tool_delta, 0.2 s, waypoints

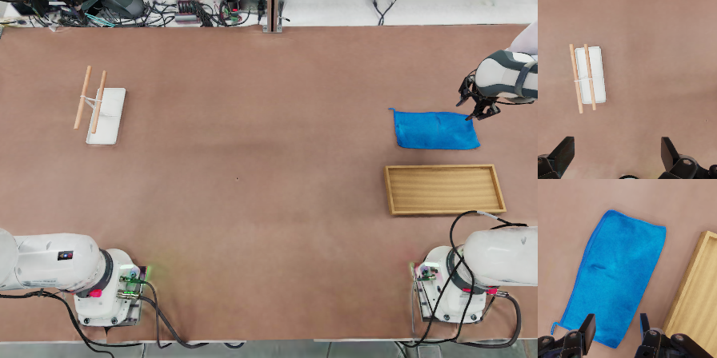R 619 874 537, -1 100 0, 38 0 -93, 47. L -463 554 583, -1 100 -2, 100 0 -9, 84. Camera 1049, 0 94 33, 100 0 0

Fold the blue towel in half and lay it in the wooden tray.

R497509540499502515501
